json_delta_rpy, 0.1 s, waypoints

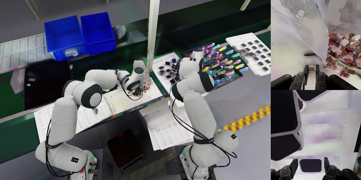R 579 -545 23, -37 -12 -92, 31 -95 1, 58. L 523 -32 13, 0 0 -100, 62 -79 0, 19. Camera -104 3 1147, 52 0 -86, -4 -100 -2

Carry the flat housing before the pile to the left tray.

{"right": {"position": {"x": 0.5, "y": 0.1, "z": -0.4}, "rotation": {"roll": -0.5, "pitch": 0.2, "yaw": 0.5}}, "left": {"position": {"x": -10.9, "y": -7.1, "z": 3.0}, "rotation": {"roll": 0.0, "pitch": 0.3, "yaw": -5.3}, "grip": 0.00}}
